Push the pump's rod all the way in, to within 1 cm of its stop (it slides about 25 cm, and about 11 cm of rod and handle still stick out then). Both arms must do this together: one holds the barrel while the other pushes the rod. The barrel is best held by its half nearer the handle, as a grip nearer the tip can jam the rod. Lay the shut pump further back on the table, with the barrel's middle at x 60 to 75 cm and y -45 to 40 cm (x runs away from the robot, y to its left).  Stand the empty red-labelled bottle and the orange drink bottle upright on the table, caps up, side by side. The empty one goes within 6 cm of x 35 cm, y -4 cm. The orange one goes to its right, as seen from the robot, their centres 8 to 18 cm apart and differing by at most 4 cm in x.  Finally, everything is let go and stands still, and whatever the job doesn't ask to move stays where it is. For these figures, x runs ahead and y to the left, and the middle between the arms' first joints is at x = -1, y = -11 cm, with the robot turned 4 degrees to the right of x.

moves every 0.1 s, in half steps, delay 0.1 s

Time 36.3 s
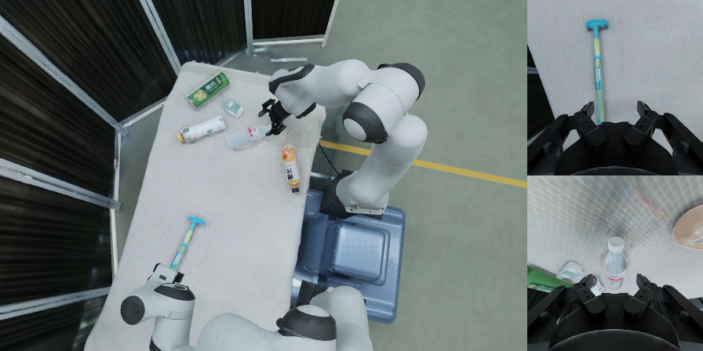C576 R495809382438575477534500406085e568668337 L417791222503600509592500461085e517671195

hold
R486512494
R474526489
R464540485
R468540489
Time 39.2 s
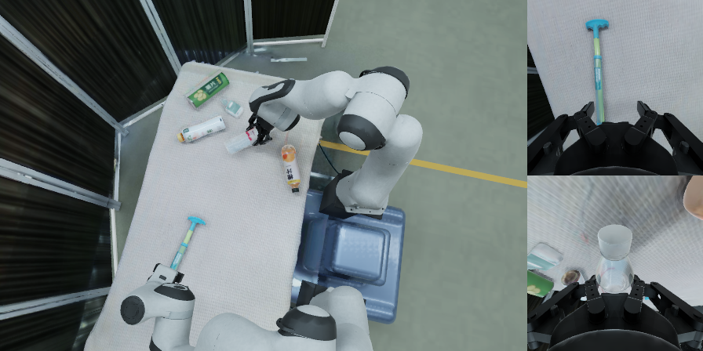C576 R483809367448582475545501411056e563668333 L417791222503600509592500461085e517671195

R507452450513472476490
R505452448515472476490
R503454442515472478490
R504460440515474480490
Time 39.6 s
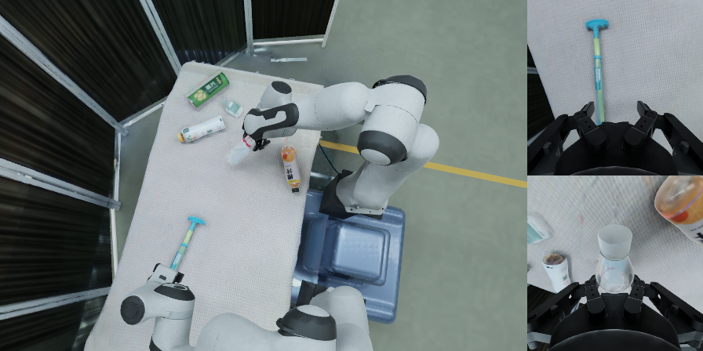C576 R482799356468591475564501423056e571664323 L417791222503600509592500461085e517671195

R505468442517474480490
R502470440519474479490
R500474434522474481490
R500478436522474483490
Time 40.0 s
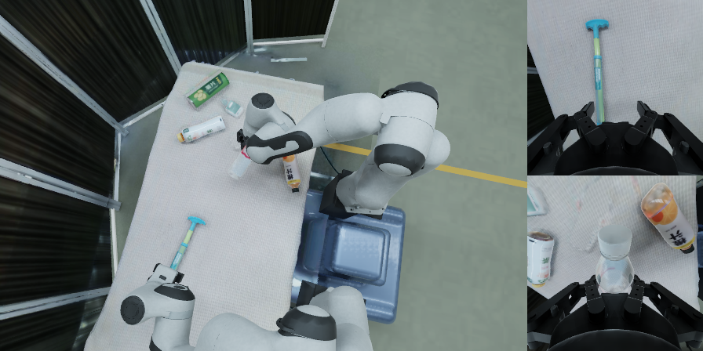C576 R483792343486597483578500438056e577662317 L417791222503600509592500461085e517671195

R500484436522474485490
R500486434522474485490
R498490434524474487490
R498492434524472489490
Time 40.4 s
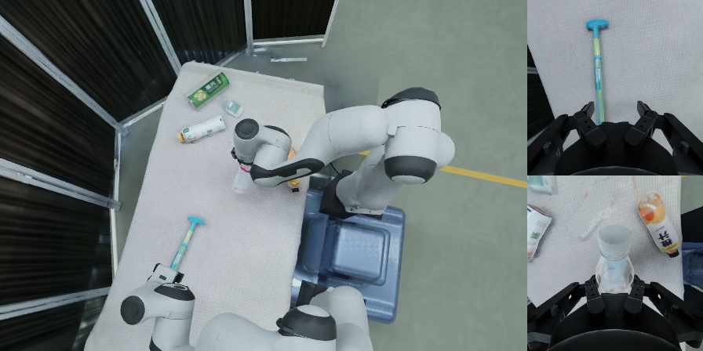C576 R482789329498600497589500455056e579661313 L417791222503600509592500461085e517671195

R498494436526472491490
R498496436526474491490
R496496434526474493490
R494496434526474493490
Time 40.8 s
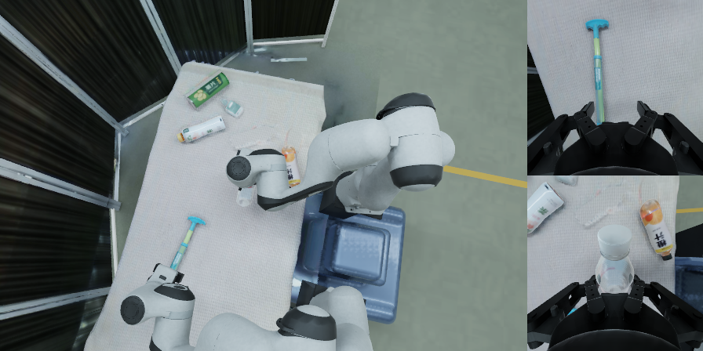C576 R482788315503599515597501476056e579661309 L417791222503600509592500461085e517671195

R494494436526474495490
R494494436526474497490
R494496434526474499490
R496496436528474499490
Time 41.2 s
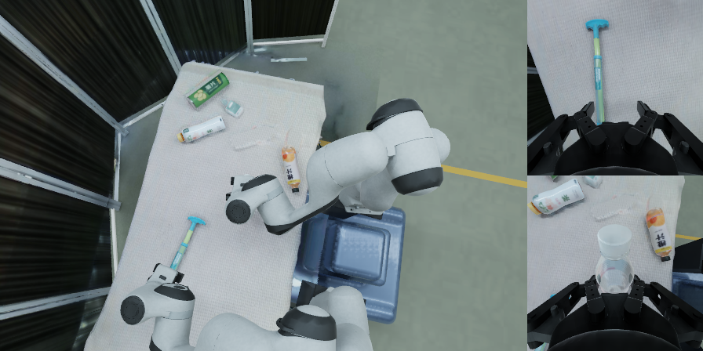C576 R481787301501594533600500496056e576662307 L417791222503600509592500461085e517671195

R494496434528474501490
R492494434526474503490
R494494434526474505490
R494494434526474505490
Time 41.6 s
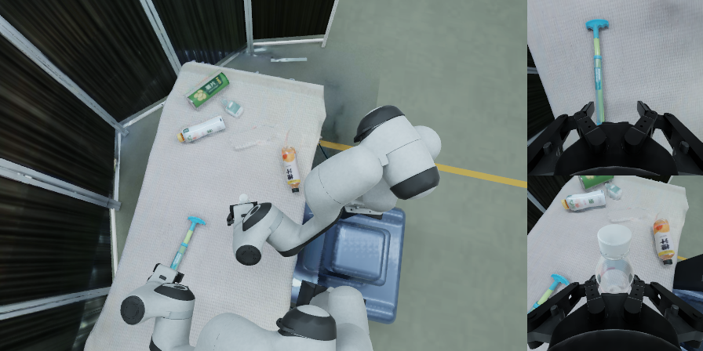C576 R480787287491586550599500517056e570664304 L417791222503600509592500461085e517671195

R492496432526474507490
R492500434524474507490
R492508436524474509490
R492512436524474511490
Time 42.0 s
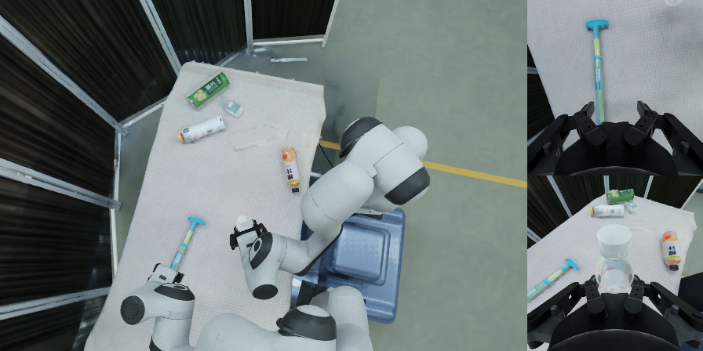C576 R479787273476576561593500537056e563667300 L417791222503600509592500461085e517671195

R493526444518480510490
R493534460510488508490
R491530478506494504490
R494524490504496504490
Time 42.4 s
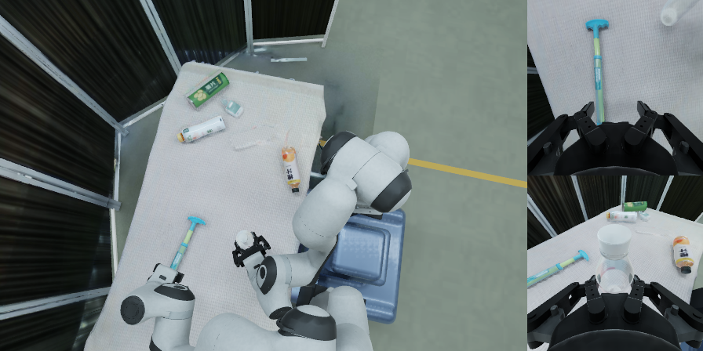C576 R478792262464567565587500549056e554672296 L417791222503600509592500461085e517671195

R498520492
R500522496
R498520498
R496514498
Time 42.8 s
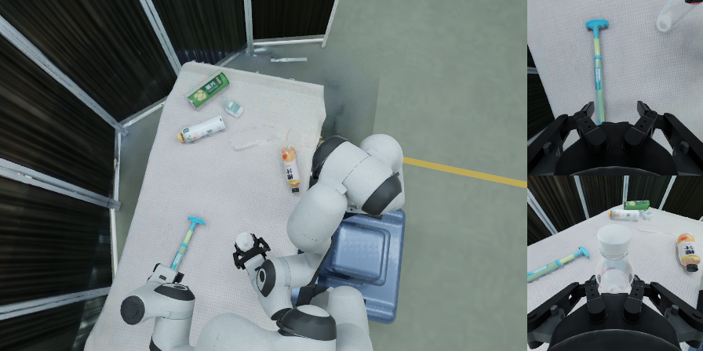C576 R478797261463566565587500550056e550675294 L417791222503600509592500461085e517671195

R498512498
R500512500
R500514500
R498512500
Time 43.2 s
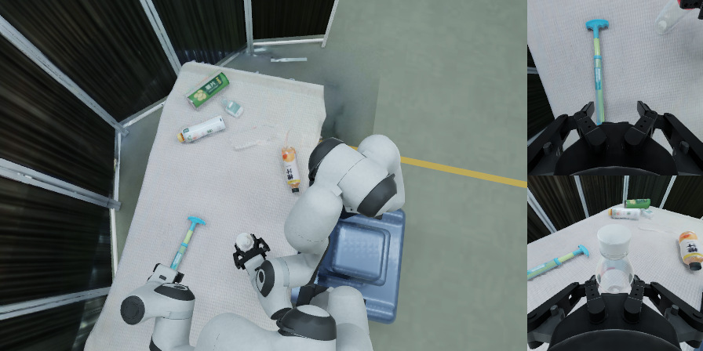C576 R478800261462566566587500550056e548676294 L417791222503600509592500461085e517671195

R498512500
R498512500
R498512500
R498512500
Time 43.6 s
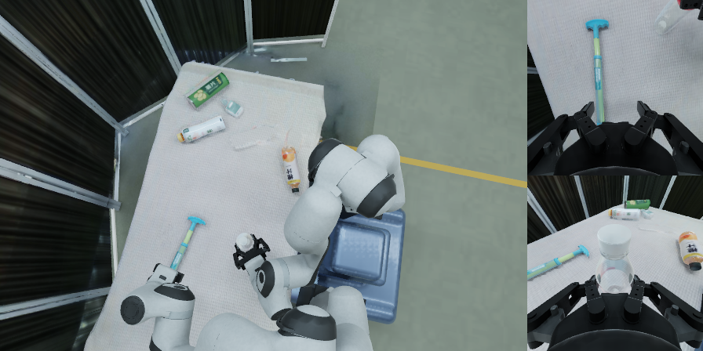C576 R478800261462565566587500550056e548676293 L417791222503600509592500461085e517671195

R498512500
R498512500
R498512500
R498512500
R498506500498500500529
R498500500498500500529
R502476496498500500529
R508448492500500500521
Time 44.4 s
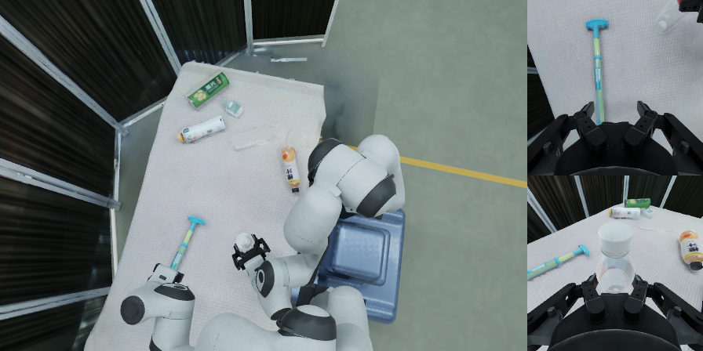C576 R478799261463566565587500550073e550675294 L417791222503600509592500461085e517671195

R514408482502500500512
R517394480
R517390480500504498500
R515392480500506496500
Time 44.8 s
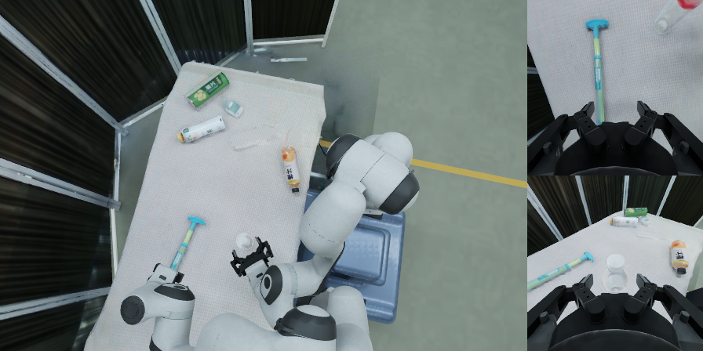C576 R480782257462565566587500549085e559670294 L417791222503600509592500461085e517671195

R526412501502508494500
R537430521504508494500
R543468547502508494500
R541490555502506496500
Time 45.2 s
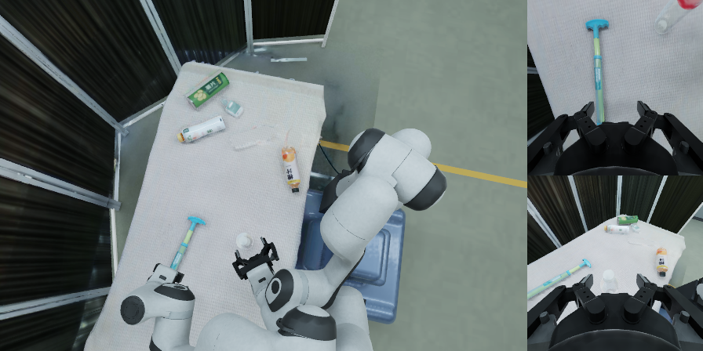C576 R485765258469566568589496545085e571665296 L417791222503600509592500461085e517671195

R540508559500506496500
R539510557500506496500
R539504555500506496500
R539502555502506496500
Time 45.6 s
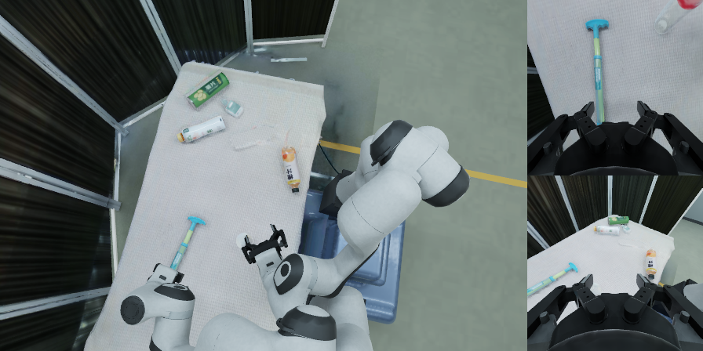C576 R494765271475566571592493540085e584662298 L417791222503600509592500461085e517671195

R539506555502506496500
R537506557500506496500
R537506557500506496500
R539508557500506496500
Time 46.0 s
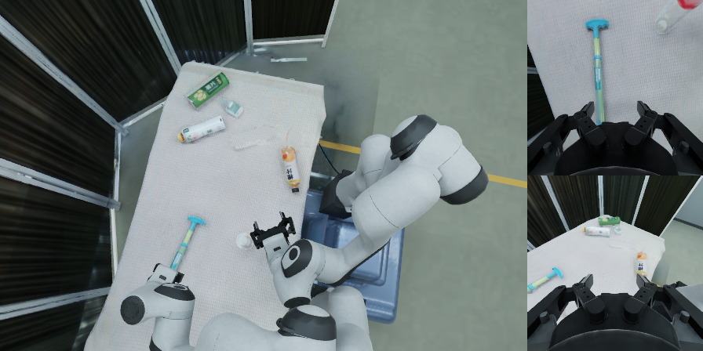C576 R501766281480566572593489536085e593661300 L417791222503600509592500461085e517671195

R539514555500506496500
R537518555500506496500
R535520555502506496500
R533524551500506496500
